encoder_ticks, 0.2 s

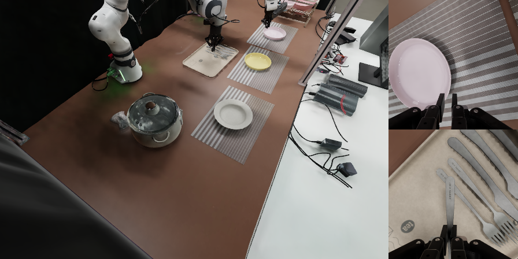R joints 16 32 37 -115 -29 137 -64, 360 -59 66, -1 -4 -100, 72 69 -3, 8. L joints -15 25 -6 -113 30 136 -19, 599 379 104, 13 28 -95, -36 -88 -31, 14. Camera 825 -1094 762, -28 47 -84, 86 52 0
2235,2418,2466,734,1717,3602,1321,8,1880,2330,1981,757,2390,3592,1827,14

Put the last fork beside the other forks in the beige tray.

2215,2439,2492,742,1691,3617,1174,0,1888,2352,1988,754,2416,3618,1849,14
